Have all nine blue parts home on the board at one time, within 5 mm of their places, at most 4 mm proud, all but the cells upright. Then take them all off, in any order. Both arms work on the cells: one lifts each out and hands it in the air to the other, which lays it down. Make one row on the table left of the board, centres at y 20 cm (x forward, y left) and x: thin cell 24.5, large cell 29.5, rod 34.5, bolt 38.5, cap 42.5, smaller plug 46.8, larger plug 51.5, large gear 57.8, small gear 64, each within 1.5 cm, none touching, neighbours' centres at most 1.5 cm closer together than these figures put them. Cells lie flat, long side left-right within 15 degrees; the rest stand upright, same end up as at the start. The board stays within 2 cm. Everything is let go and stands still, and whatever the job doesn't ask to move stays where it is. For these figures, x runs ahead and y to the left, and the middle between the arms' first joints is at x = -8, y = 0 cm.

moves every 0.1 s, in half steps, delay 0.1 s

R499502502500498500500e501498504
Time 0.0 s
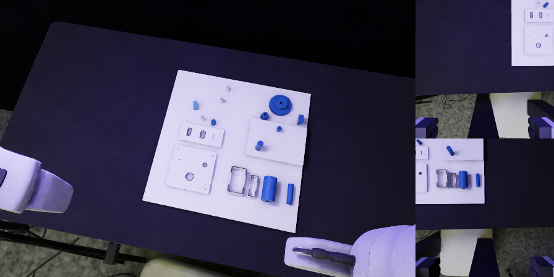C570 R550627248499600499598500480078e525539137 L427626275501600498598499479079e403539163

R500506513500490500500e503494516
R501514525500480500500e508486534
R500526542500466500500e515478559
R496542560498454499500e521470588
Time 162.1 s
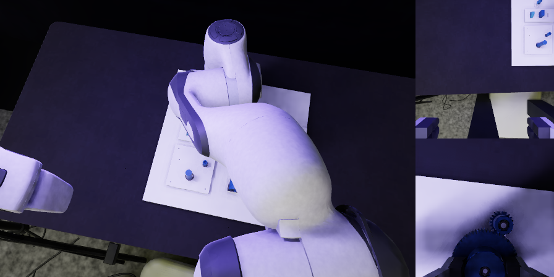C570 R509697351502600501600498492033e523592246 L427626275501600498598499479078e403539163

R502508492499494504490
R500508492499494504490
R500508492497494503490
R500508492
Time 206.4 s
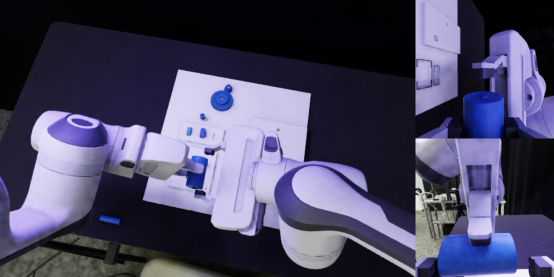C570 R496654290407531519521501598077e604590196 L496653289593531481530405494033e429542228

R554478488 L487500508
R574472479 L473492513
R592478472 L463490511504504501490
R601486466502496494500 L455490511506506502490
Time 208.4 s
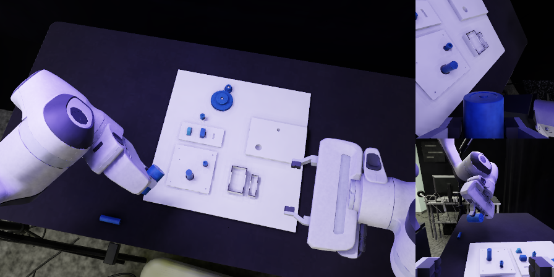C570 R537648282407528522523500597077e608584165 L469666288559570460538432437033e427542229

R503510499497496495500 L460510479538538514490
R499506502 L459512477537538516490
R499502502 L457512476537538516490
L458510474537540516490
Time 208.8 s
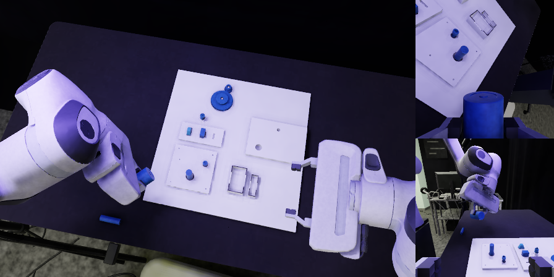C570 R538650281407531520521500598077e607582166 L463671288543582462531448420033e428541227

L458510474538540514490
L460510475538540514490
L460510475536540513490
L460510475535540515490
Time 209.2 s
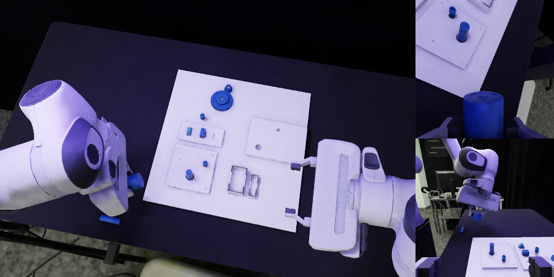C570 R538650281407532519520500598077e607582167 L456676287526592470518465408033e427540225

L460510475535540515490
L460510475535540515490
L460510475535540515490
L462512474536540513490
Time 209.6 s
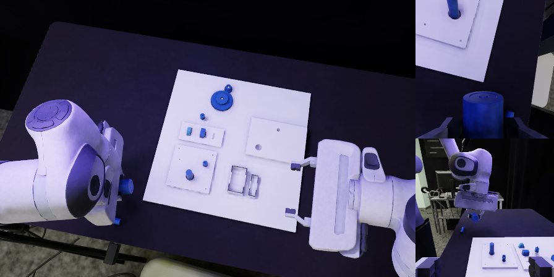C570 R538650281407532519520500598077e607582167 L449680286510598482502482402033e427540224

L465514477534540513490
L472530477527532508490
L477542480517522505490
L479550485511516504490
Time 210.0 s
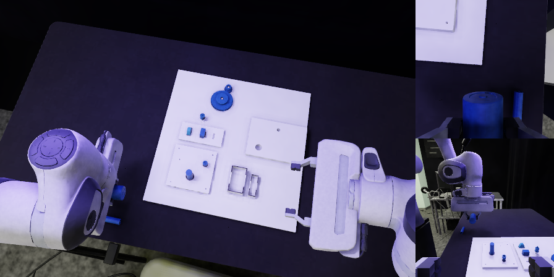C570 R538650281407532519520500598077e607582167 L444684284501600496485497401033e429540224

L486554491506508502490
L489552496504504501490
L491542501
L496534507
